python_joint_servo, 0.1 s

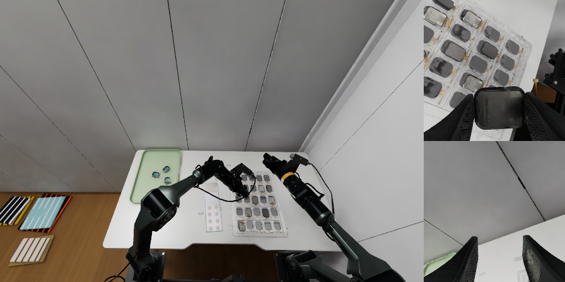R joints 16 68 -46 -40 3 75, 372 -210 350, 92 25 -30, 5 -83 -55, 39. L joints -42 114 -91 -42 54 34, 269 -108 214, -11 -65 -75, -80 -39 46, 42. Camera -78 52 977, 65 0 -76, 1 -100 1
right.servo_j([0.275, 1.181, -0.800, -0.696, 0.053, 1.302])
right.gripper.move(0.039)
left.servo_j([-0.732, 1.990, -1.589, -0.730, 0.949, 0.588])
left.gripper.move(0.042)

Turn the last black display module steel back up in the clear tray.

right.servo_j([0.268, 1.267, -0.860, -0.539, 0.151, 1.205])
left.servo_j([-0.749, 2.053, -1.626, -0.646, 0.918, 0.672])
left.gripper.move(0.031)
